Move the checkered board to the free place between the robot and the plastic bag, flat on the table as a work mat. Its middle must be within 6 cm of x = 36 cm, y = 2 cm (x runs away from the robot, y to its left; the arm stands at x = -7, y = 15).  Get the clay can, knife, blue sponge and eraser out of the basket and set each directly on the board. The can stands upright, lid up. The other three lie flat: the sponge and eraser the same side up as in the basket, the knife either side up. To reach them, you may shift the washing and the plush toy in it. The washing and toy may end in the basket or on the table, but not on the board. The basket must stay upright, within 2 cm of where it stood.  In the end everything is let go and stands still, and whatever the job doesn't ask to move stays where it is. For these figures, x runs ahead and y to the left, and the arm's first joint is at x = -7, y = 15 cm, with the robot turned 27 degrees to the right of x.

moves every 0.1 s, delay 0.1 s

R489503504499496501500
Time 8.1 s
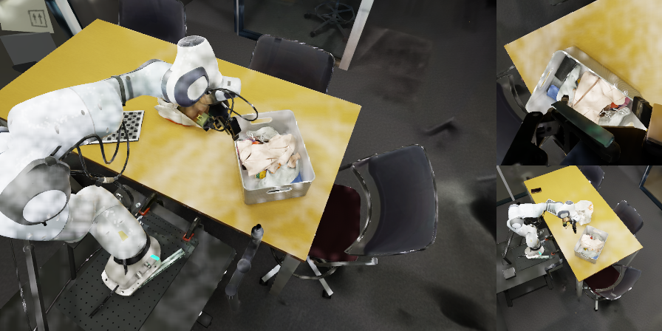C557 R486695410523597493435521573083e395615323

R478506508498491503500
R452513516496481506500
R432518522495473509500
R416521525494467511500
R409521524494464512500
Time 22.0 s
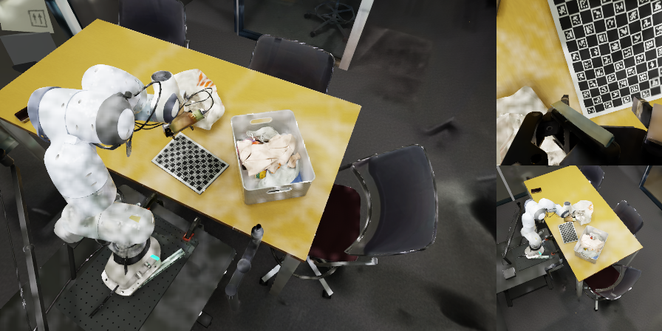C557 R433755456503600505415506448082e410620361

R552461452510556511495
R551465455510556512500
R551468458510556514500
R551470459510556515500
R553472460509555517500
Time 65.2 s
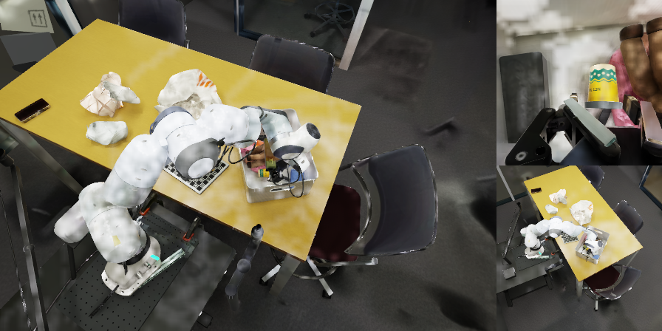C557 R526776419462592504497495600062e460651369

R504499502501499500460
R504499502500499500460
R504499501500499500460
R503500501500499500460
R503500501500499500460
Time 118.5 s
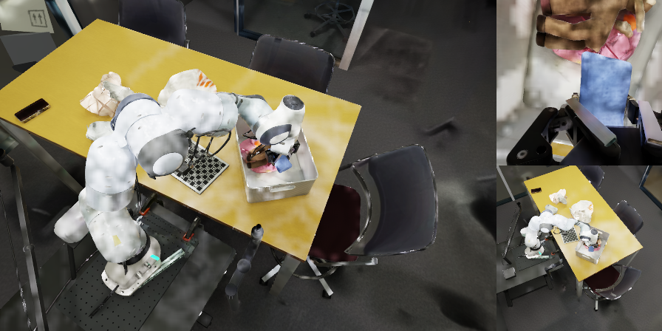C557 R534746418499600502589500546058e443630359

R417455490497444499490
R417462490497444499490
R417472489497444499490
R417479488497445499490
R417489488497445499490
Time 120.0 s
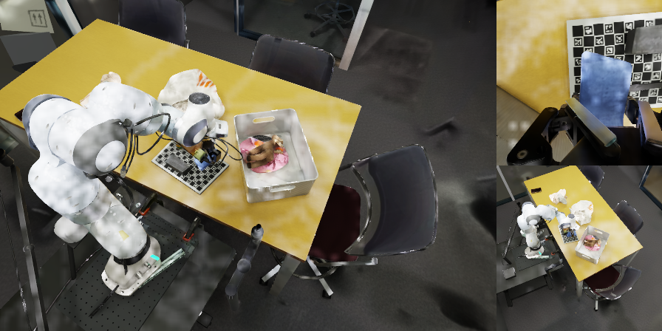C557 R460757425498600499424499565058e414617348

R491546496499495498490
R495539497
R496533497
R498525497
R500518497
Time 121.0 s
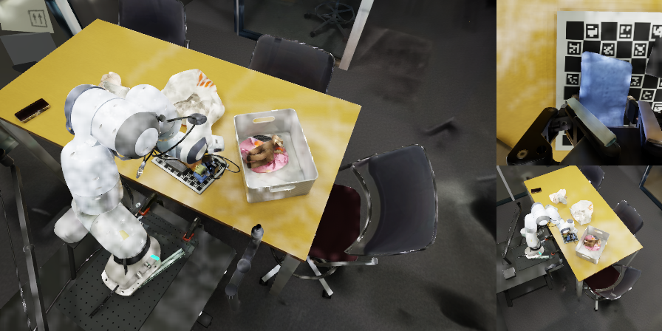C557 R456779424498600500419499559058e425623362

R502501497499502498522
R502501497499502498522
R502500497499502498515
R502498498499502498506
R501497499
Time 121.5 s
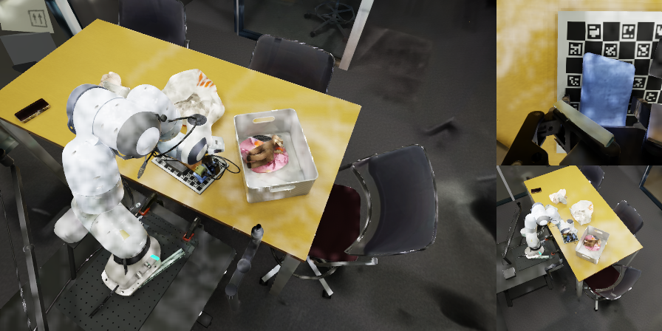C557 R457780424499600499420500560080e426624363

R501496500
R500497499
R500497499
R500497498
R500497498
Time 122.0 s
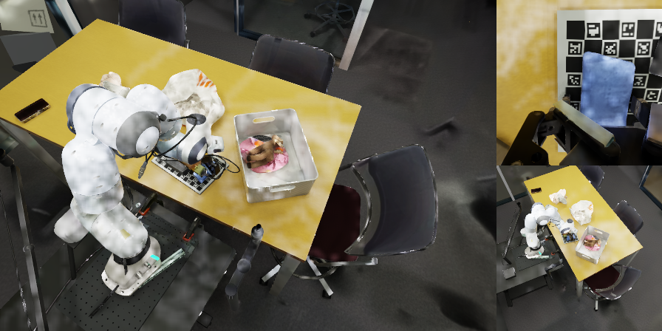C557 R457780424500600499421501561080e425624363

R500497498
R500497498
R499498498
R499499497
R498500497
R498500497
R499500498
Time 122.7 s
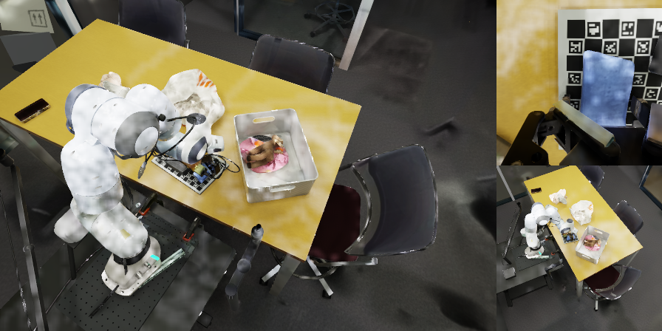C557 R457779424500600499421501561080e425623363

hold
hold
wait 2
R500489500
R500477500
R500452500
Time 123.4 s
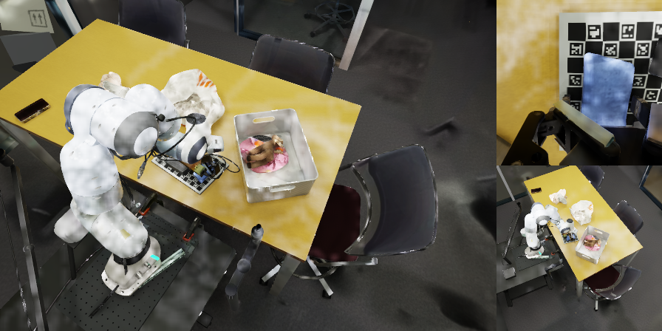C557 R457778423500600498421502561080e424622361

R499430501
R498413501
R498405500
R498408500503498501500
R498414501503498501500
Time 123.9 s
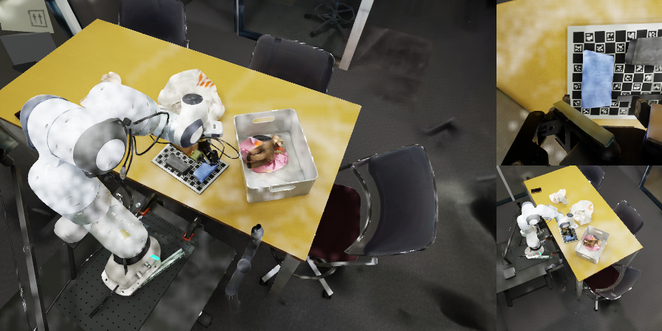C557 R458753423501600496422503562080e411616345

R497436502502498502500
R497455504502498502500
R497477506502497503500
R497491508502497503500
R498499509501497503500
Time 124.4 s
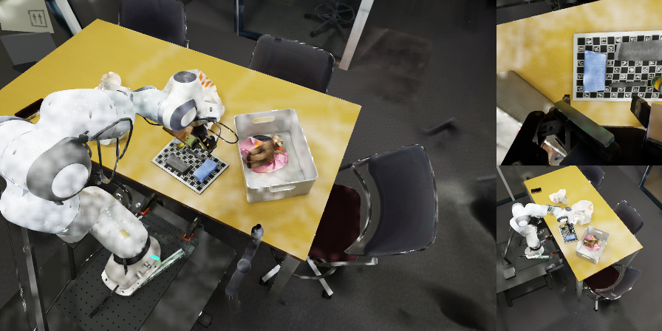C557 R457732422503600498422504562080e400614331

R498501509501498503500
R498501509501498503500
R499501510502498503500
R499501509501498503500
R500502508
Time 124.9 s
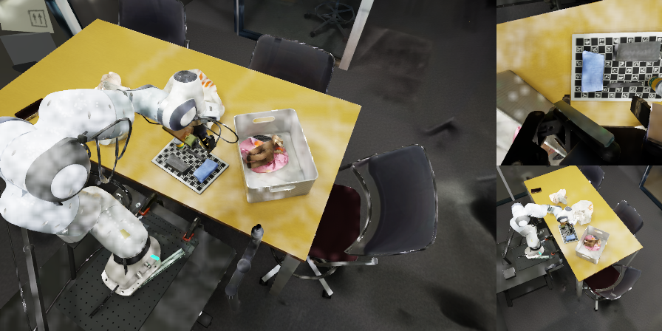C557 R457731422501600498421502561080e400614331

R501502505
R501502503
R502501500
hold
R501499498
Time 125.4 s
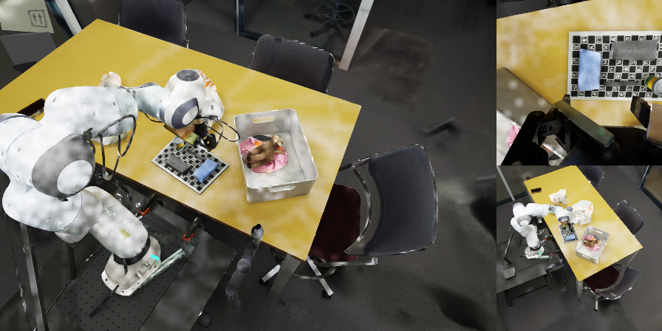C557 R457732424499600498420500560080e401614333

R501499498
hold
hold
hold
hold
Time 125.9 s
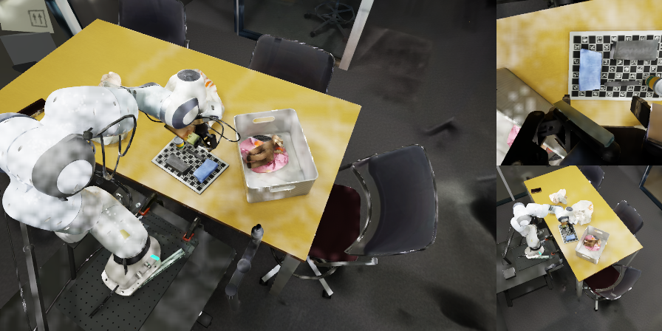C557 R457732424499600498420501561080e401614333

hold
hold
hold
hold
hold
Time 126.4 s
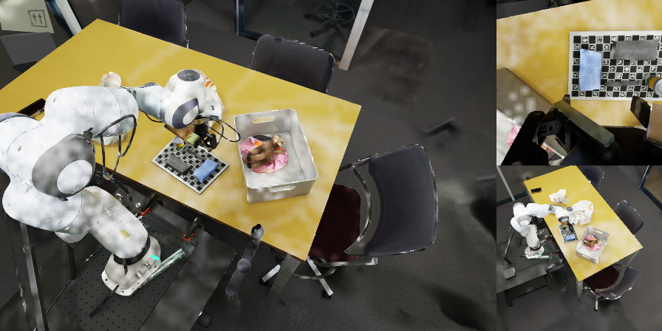C557 R457732424499600498420501561080e401614333

hold
hold
hold
hold
hold
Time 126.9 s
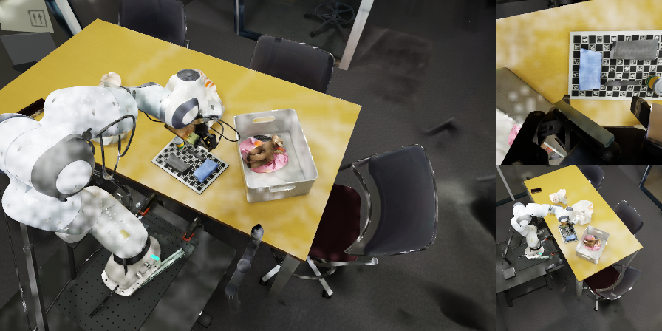C557 R457731424500600498420501561080e401614333

done
